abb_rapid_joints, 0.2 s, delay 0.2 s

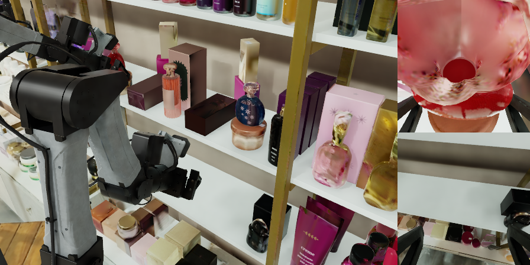R joints 18 100 21 48 6 4, 366 -147 -62, 84 17 -51, 20 -98 0, 97. L joints -2 99 64 3 -3 -1, 502 246 71, 85 3 -53, 3 -100 -1, 97. Camera -127 -621 487, 65 54 -53, 64 -77 -1
T_ROB_R: MoveAbsJ [18.2,100.2,21.4,47.8,5.9,3.5], vmax, fine, tool0;
T_ROB_R: g_MoveTo 97.0;
T_ROB_L: MoveAbsJ [-1.5,99.0,64.0,3.0,-2.8,-1.4], vmax, fine, tool0;
T_ROB_L: g_MoveTo 97.0;

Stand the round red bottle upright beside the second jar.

T_ROB_R: g_MoveTo 98.2;
T_ROB_L: MoveAbsJ [-3.1,84.6,54.9,-0.3,-4.5,-2.5], vmax, fine, tool0;
T_ROB_L: g_MoveTo 98.2;
